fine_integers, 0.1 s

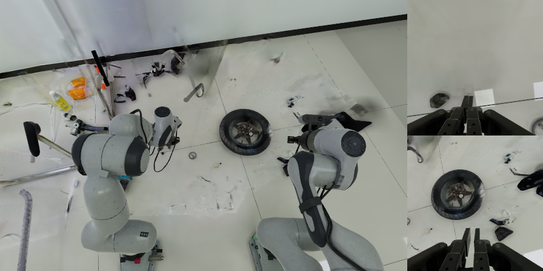R 352 -370 396, 49 1 -87, -4 -100 -3, 10. L 507 195 26, 1 0 -100, 6 -100 0, 3. Camera -99 34 1256, 48 -3 -88, -1 -100 2
35242,-37014,39585,-30173,781,-7946,1031,50712,19488,2558,-31356,-975,-160,307

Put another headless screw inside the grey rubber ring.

35267,-37016,39582,-30171,781,-7968,1010,48863,14998,5395,-31135,-4357,9,32
